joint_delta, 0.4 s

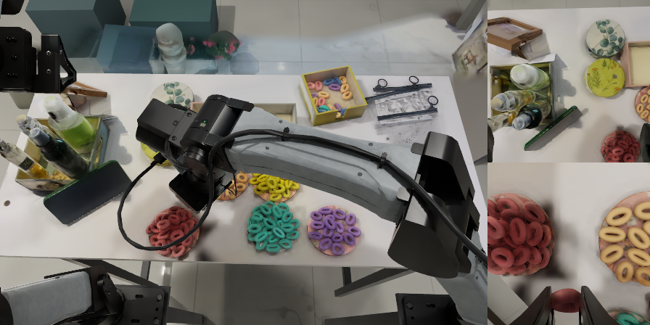R joints 66 132 120 -66 -4 15, 191 149 96, 2 21 -98, 78 -62 -12, 20. L joints 13 76 98 -84 7 12, 273 352 325, 49 -1 -87, -1 -100 0, 98. Camera -23 52 679, 43 4 -90, 3 -100 -2

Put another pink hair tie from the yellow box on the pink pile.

R588628677469530672497
